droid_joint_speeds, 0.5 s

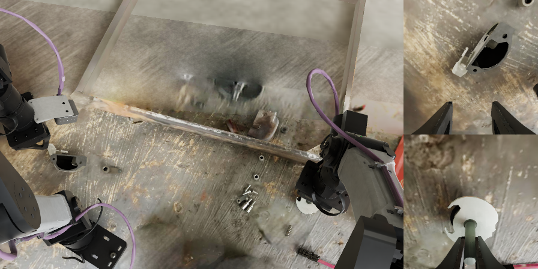R joints 12 106 66 -51 0 13, 308 -162 56, -1 -1 -100, 0 -100 1, 8. L joints 54 75 53 -68 0 87, 116 391 127, -2 -1 -100, -54 -84 2, 32. Camera 23 -50 796, 36 21 -91, 49 -87 0

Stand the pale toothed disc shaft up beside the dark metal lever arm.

[0.41, -0.05, 0.07, -0.12, -0.01, 0.41, 1.00, 0.00, 0.00, 0.00, 0.00, 0.00, 0.00, 0.64]
